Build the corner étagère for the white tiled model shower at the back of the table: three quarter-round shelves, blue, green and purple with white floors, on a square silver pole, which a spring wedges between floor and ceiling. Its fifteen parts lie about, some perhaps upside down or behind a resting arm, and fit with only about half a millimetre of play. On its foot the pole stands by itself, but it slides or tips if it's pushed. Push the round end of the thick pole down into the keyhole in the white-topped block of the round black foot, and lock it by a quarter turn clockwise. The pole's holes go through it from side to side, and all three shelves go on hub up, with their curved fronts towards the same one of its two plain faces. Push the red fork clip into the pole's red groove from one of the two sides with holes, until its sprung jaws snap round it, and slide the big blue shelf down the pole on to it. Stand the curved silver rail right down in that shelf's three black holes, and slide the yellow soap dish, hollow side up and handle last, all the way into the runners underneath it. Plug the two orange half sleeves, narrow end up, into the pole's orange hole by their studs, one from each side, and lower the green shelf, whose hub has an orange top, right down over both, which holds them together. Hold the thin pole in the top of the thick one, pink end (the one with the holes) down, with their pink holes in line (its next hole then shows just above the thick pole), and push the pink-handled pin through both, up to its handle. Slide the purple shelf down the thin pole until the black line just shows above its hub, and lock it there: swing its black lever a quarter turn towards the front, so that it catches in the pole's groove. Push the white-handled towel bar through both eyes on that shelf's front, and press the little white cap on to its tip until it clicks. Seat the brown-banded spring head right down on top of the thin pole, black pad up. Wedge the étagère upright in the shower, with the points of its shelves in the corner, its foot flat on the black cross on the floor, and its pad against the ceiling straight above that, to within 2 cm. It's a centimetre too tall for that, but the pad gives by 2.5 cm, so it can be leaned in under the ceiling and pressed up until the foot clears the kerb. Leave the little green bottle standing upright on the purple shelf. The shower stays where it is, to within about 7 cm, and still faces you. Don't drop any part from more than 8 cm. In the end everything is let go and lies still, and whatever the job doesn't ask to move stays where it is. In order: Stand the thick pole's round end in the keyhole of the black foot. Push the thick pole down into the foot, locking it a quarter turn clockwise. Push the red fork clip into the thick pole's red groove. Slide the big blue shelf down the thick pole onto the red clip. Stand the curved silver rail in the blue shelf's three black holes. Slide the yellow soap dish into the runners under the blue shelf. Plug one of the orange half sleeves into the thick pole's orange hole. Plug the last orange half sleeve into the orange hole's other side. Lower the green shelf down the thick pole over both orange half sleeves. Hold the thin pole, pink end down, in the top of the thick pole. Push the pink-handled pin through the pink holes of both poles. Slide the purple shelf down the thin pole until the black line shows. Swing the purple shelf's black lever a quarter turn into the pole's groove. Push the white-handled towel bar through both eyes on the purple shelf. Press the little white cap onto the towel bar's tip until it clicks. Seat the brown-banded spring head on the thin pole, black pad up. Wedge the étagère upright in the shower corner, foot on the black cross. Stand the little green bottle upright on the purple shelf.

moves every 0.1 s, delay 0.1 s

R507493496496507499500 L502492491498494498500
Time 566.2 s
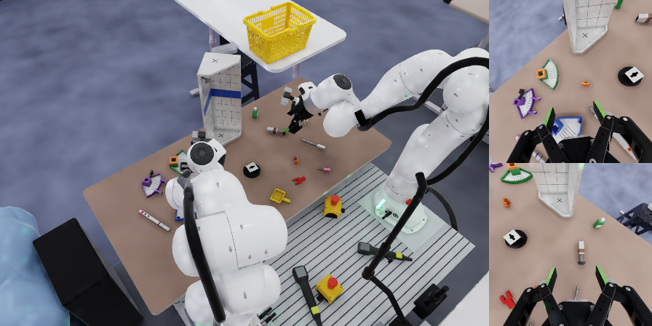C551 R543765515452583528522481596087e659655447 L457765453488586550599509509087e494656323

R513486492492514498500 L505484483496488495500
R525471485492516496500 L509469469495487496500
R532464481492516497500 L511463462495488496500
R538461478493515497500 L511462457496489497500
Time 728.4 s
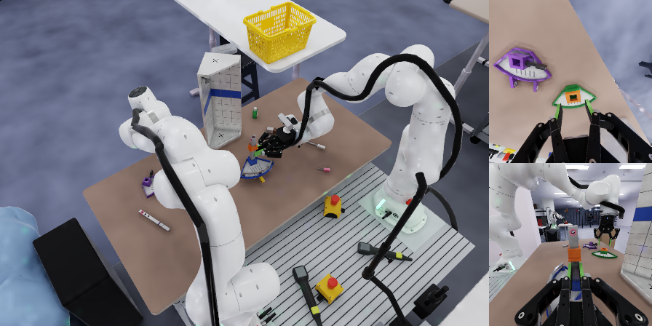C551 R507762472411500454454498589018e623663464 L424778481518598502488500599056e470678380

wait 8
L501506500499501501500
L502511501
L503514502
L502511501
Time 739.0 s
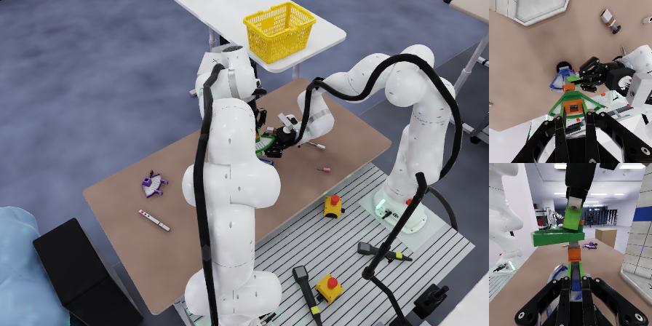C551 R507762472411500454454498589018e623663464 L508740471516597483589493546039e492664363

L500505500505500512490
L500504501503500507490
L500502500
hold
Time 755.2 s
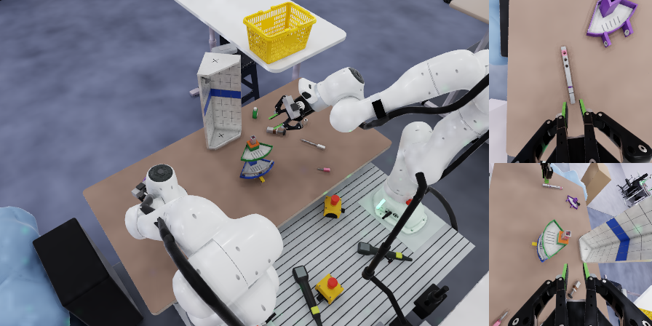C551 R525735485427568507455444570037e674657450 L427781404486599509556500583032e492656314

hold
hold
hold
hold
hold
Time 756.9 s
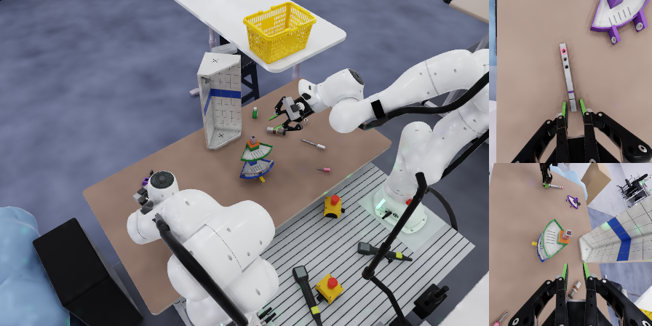C551 R525736485427567507455444570037e674657450 L426790404485598510556500583032e489656321

L500500500500500500468
L500499500500500500472
L500499500500500500482
L500499500500500500488
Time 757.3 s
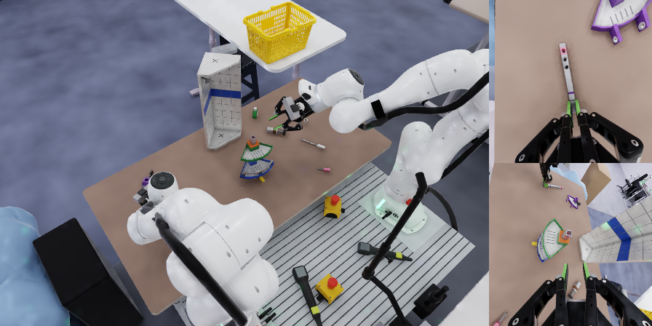C551 R525736485427567507455444570037e674657450 L426790404485598510555500583012e489656321

L500499500500500500488
L500499500500500500488
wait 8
L500486500500500499490
L500473500501499498490
L504465503504495492490
L509470505506492487490
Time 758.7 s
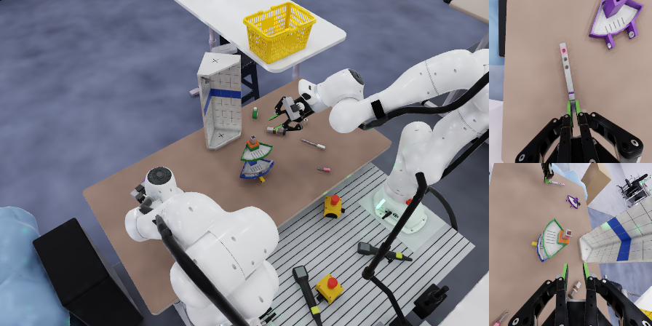C551 R525736485427567507455444570037e674657450 L426780405488599512552496585012e491656315

L515470512507492484490
L519465516507492484490
L525459520506492484490
L527458521505491484490
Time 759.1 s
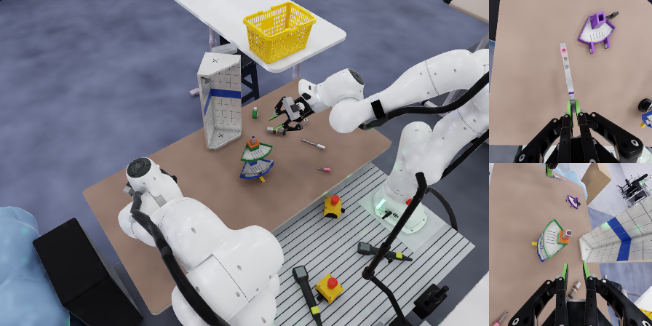C551 R525736485427567507455444570037e674657450 L434766411509597522537477590012e492658307

L529458525504492484490
L530460526504493485490
L530461526503493486490
L532461526503493486490
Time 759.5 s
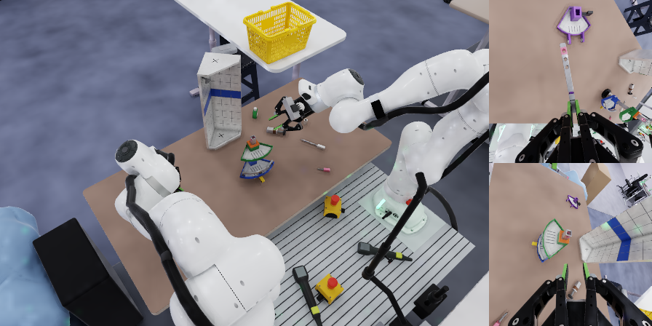C551 R525736485427567507455444570037e674657450 L446748421527592529520465592012e492659304

L532461527502493486490
L532463527502494486490
L532465529501494486490
L532466530501494486490
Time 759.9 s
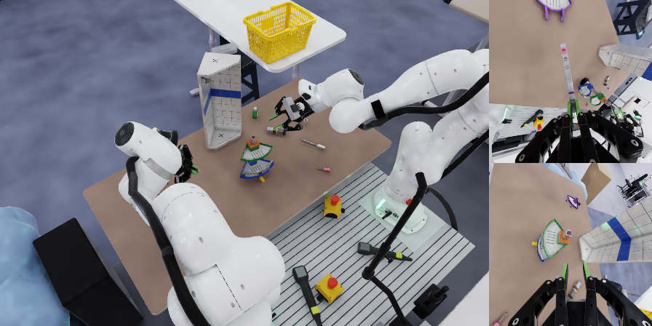C551 R525736485427567507455444570037e674657450 L461732432542584535502460592012e491658306

L532466530501494486490
L533466530500494485490
L533468530500495484490
L534468532500495484490
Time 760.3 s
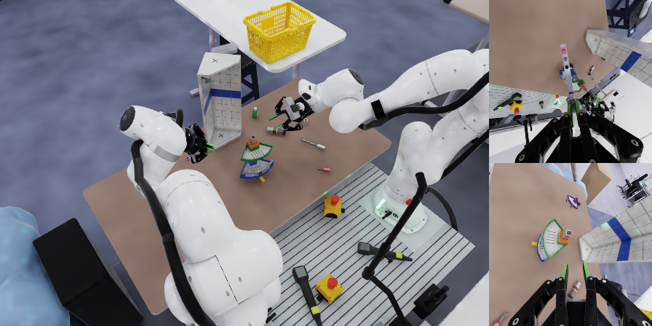C551 R525736485427567507455444570037e674657450 L475717444556573539486461591012e490657310

L534470532500495484490
L535470532499495483490
L530477528498496484490
L525483525499496487490
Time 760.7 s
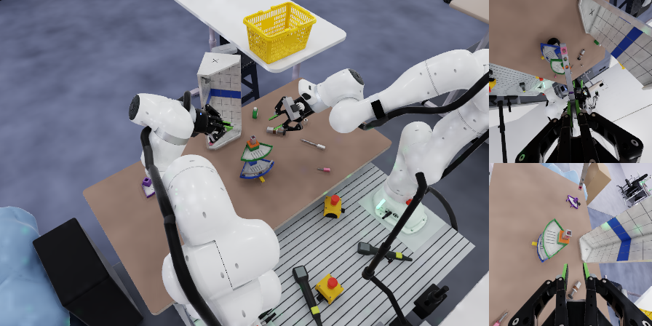C551 R525736485427567507455444570037e674657450 L490705456569558542471468590012e488656317

L520486521499496488490
L521486521499497486490
L522488523498497484490
L515493518499498489490
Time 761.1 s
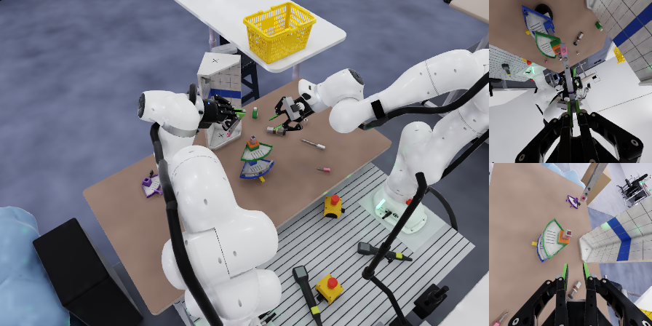C551 R525736485427567507455444570037e674657450 L500699465578544545461478590012e488656322

L513496515498498488490
L513496514497497485490
L511501513499499489490
L507507510499499489490
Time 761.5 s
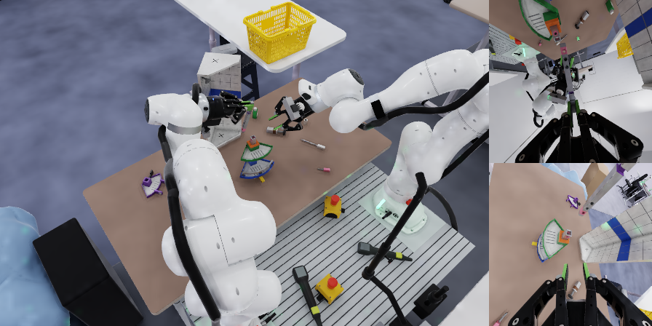C551 R525736485427567507455444570037e674657450 L506698470584530545456489589012e487656329

L504505507498499486490
L504509506498499488490
L501509505499499495490
L499505502
